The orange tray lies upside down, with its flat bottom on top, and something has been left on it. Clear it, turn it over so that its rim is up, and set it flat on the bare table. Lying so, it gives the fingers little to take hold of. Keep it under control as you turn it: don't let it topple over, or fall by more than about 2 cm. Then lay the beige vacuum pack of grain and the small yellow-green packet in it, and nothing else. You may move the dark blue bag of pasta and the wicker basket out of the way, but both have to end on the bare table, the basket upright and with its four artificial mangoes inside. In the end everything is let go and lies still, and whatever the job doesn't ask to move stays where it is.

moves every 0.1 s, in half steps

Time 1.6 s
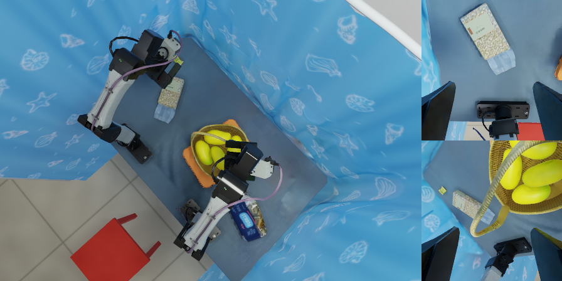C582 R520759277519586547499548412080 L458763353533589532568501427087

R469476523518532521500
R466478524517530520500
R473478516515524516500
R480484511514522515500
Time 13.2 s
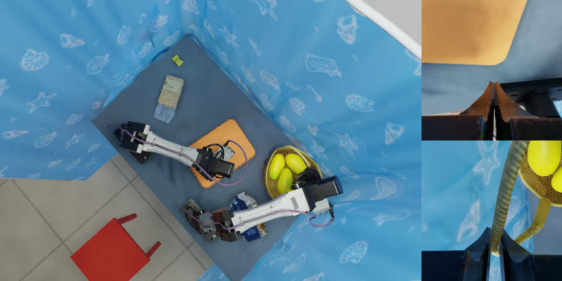C582 R595775265546584530424554465009 L500819259515599492570484430000

R509514481497506497491 L535534427496496507500
R506514481497506497491 L522530445498496509500
R504514480496506499491 L515540455498496509500
R504516480496506499491 L517548462498494509500
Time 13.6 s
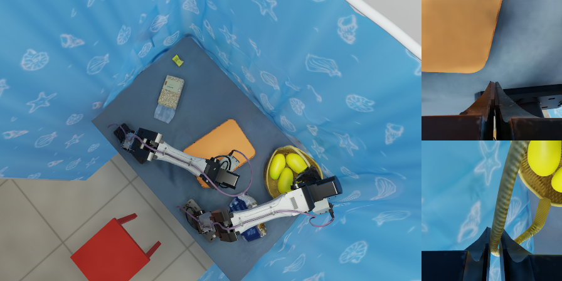C582 R595775265547583531424555465009 L504825251512599492571486431000

R506518481496506499491 L520564456496496510500
R504518480496506499540 L513548464498498509500
R506516481494506500540 L507524474498498506500
R504518480495506503540 L504498483
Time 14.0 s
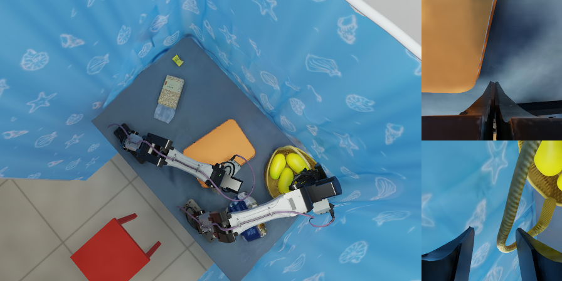C582 R595773265550580532427559466049 L506834247508599493572489431000

R500532479492506509513 L505490488
R500540479491506511509 L501494490
R499538480492504509500 L498494490
R496536486494504510500 L497496492
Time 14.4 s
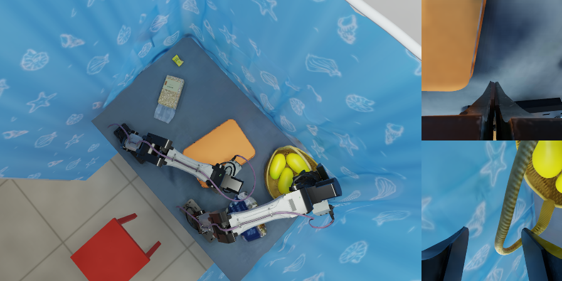C582 R596774264549581531425558467059 L507832246510599491572487432000

R498526490493502508500 L494500495
R498514496496500505500 L492504501
R484488488 L490506502
R468464482 L490504505
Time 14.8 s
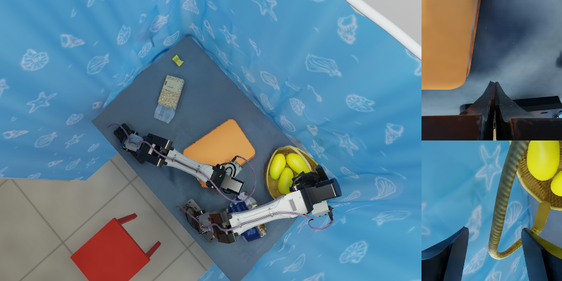C582 R595775262548583529424556467059 L507832245509599491572487432000

R456438475 L493502505
R445430484491484498500 L496500502
R433438495483470496500
R419458504474456496500
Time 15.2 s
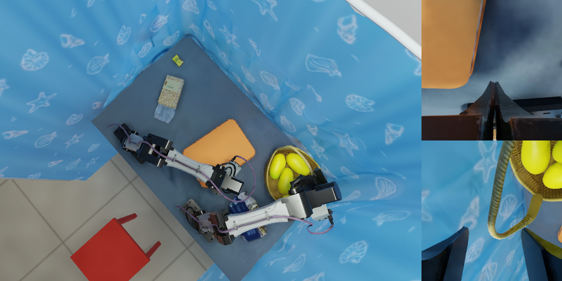C582 R590768259547584528425554462059 L506833246508599491572488432000

R411474510469450497500
R427484511476458497500
R430486511477460496500
R437482506478462494500
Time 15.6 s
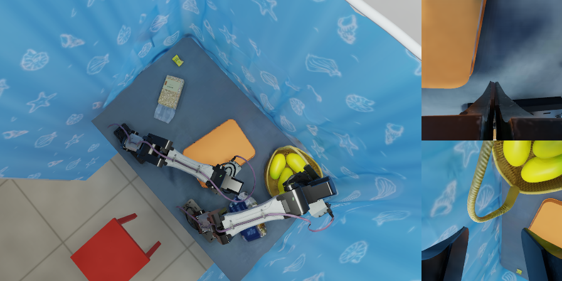C582 R582768260541587526433548443059 L506833246508599491572488432000

R438480507480462493500
R449478506485470493500
R455478503488474492500
R459478501490476494500
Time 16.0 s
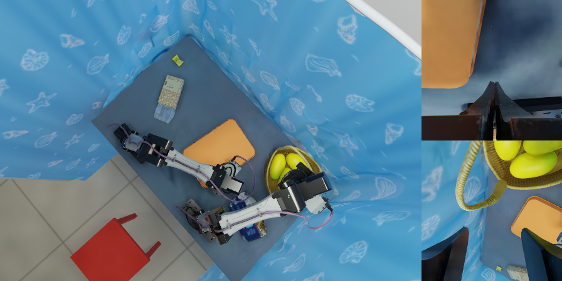C582 R576768261539589525441545433059 L506833245508599491572488432000

R459480504488476495500
R459482507490476496500
R462482507491478495500
R462484507491478495500
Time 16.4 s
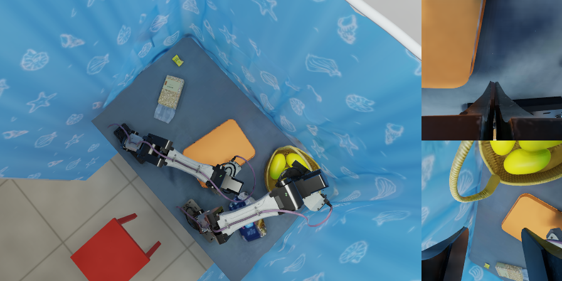C582 R573768262538589524447542426059 L506833245508599491572488432000

R465482504491478495500
R469482502494482495500
R475482502495486496500
R477480502497490495500
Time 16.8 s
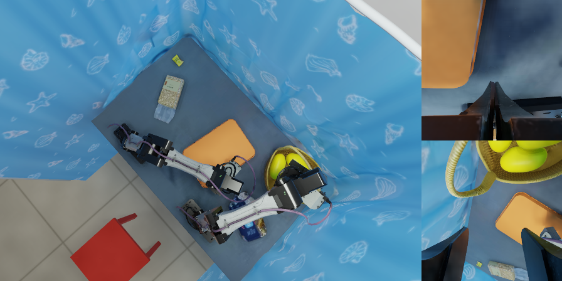C582 R572768262537590523450540423059 L506833245508599491572488432000

R479480503498490496500
R479480503498490496500
R480480501498492496500
R485482502500492494500
